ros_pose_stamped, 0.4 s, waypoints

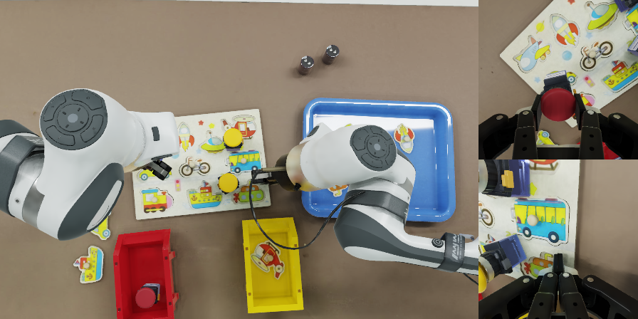R 496 -65 19, -5 42 -91, 10 -90 -43, 1. L 529 166 126, 2 1 -100, -57 -82 -2, 40. Camera 423 -11 867, 14 0 -99, 0 -100 1
right_pose: {position: {x: 0.4963, y: -0.0653, z: 0.0189}, orientation: {x: -0.974, y: -0.055, z: 0.013, w: 0.217}}
right_gripper: {position: 0.0007}
left_pose: {position: {x: 0.5287, y: 0.1663, z: 0.1255}, orientation: {x: -0.954, y: 0.299, z: -0.007, w: 0.008}}
left_gripper: {position: 0.0400}

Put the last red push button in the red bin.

right_pose: {position: {x: 0.4963, y: -0.0641, z: 0.0030}, orientation: {x: -0.975, y: -0.056, z: 0.010, w: 0.214}}
right_gripper: {position: 0.0004}
left_pose: {position: {x: 0.4424, y: 0.1721, z: 0.1513}, orientation: {x: -0.955, y: 0.295, z: 0.001, w: -0.001}}
left_gripper: {position: 0.0001}
